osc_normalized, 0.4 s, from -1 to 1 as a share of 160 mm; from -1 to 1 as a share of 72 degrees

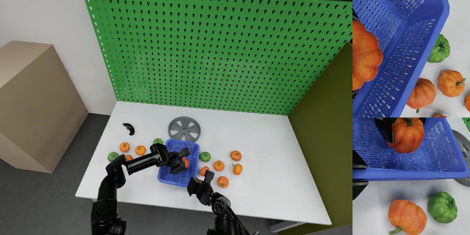R 380 -145 104, 66 26 -70, -7 -91 -40, 15. L 486 -59 100, 24 -48 -84, -90 -43 -1, 82. Camera -78 -29 1280, 64 4 -76, 10 -99 3

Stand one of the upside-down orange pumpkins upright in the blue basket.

[0.000, 0.000, 0.000, 0.000, 0.000, 0.000, 1.00, 0.047, -0.100, -0.304, 0.000, 0.000, 0.000, -0.32]
